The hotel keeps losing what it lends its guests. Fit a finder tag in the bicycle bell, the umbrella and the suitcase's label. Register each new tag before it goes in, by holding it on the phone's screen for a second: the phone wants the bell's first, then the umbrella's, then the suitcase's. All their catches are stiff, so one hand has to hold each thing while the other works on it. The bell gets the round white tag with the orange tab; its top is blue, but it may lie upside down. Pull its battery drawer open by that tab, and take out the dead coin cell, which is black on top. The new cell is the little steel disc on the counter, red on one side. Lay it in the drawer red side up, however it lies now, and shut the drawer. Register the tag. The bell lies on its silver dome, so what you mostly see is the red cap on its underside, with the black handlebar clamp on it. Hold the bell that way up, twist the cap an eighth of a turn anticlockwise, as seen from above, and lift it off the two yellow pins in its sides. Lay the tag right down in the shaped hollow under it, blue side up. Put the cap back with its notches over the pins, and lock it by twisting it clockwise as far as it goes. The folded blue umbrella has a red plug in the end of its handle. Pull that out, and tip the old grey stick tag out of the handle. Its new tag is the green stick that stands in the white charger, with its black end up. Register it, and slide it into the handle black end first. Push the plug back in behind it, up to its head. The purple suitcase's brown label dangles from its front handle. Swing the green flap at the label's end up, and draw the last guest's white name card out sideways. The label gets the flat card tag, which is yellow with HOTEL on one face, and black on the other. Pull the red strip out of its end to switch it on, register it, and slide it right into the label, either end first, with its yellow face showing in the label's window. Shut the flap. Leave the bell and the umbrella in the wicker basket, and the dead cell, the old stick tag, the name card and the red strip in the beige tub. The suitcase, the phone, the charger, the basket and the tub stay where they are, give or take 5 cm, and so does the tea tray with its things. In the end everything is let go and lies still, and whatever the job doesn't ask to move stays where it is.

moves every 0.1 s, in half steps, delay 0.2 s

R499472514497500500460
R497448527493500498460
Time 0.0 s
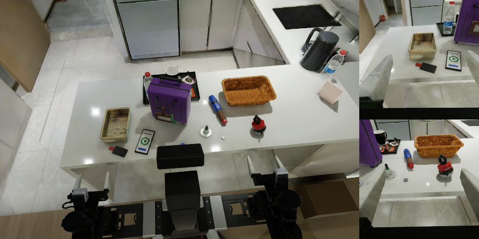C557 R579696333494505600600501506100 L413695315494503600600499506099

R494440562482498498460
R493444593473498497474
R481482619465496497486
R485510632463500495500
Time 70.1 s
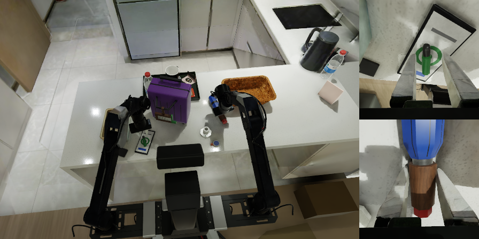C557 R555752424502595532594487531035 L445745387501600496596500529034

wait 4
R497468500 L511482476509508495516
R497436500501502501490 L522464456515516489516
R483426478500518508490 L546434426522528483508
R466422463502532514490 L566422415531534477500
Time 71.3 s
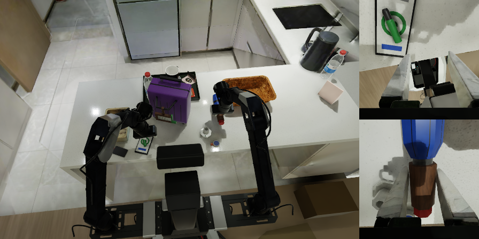C557 R549739411499597526600501500035 L461727373522595520597477500049

R391480445487566531490 L639488517531538475500
R400488470489556524490 L639498534531536477500
R430490491495538515490 L620510540524528481500
R452490498499520511490 L600514539518520484500
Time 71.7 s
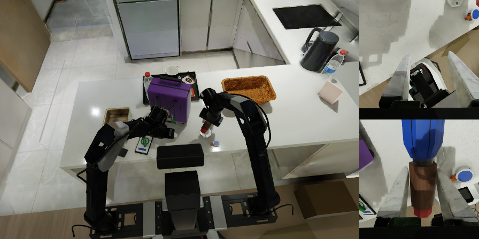C557 R530735395490598516582518446035 L488720373547582532587463467049

R473490500501512507490 L565512530512514489500
R483490502503508503490 L541510522509510495500
R487492504 L522506512504504499500
R491492502 L515504508
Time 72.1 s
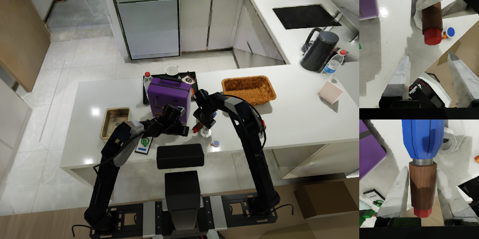C557 R522735394486598515572521433035 L505721380559574534578460452049

R496492504 L508506503
R496492504 L504506502
R496492504 L503506500
R496492504 L501506499
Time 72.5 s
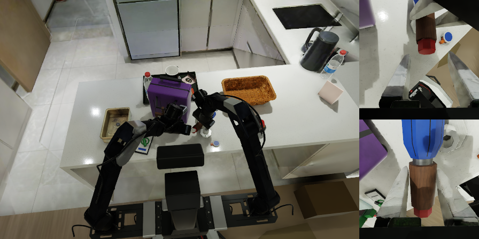C557 R521735394486598515571521433035 L508721381560572535577460450049

R496492504 L501508499
R497492503 L500508500
R498494504 L499506499
hold
